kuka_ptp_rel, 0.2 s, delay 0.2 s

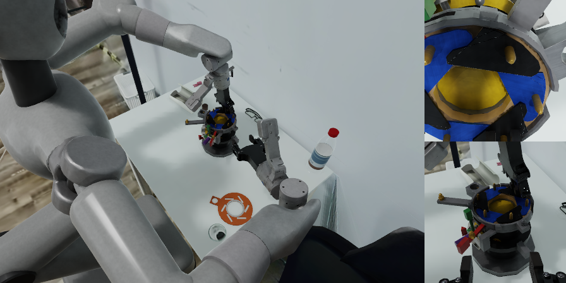R joints 59 87 -78 -95 71 -10 59, 401 -245 268, 31 90 -31, 95 -32 0, 49. L joints -101 -2 119 -55 -1 -33 -61, 525 -21 164, 19 1 -98, 0 100 1, 12. Camera 21 -565 878, 39 49 -78, 78 -63 0

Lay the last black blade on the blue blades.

R: PTP_REL {A1 -0.12, A2 0.18, A3 -0.15, A4 -3.04, A5 -1.46, A6 1.44, A7 -5.09}
R: GRIP(8.8)
L: PTP_REL {A1 -0.99, A2 0.15, A3 -0.41, A4 -0.10, A5 -1.05, A6 -0.55, A7 -1.06}
L: GRIP(12.8)
